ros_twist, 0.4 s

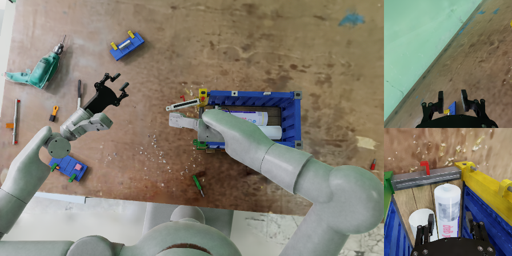R 434 -25 118, 29 -5 -96, 95 13 28, 55. L 473 286 246, 85 -50 -16, -49 -64 -59, 31. Camera 265 32 1150, 12 2 -99, 16 -99 0

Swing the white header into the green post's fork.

right_twist: {linear: {x: -0.016, y: -0.025, z: 0.143}, angular: {x: 0.00, y: 0.00, z: 0.00}}
right_gripper: {position: 0.055}
left_twist: {linear: {x: -0.009, y: -0.064, z: 0.008}, angular: {x: 0.44, y: -0.37, z: -0.35}}
left_gripper: {position: 0.030}
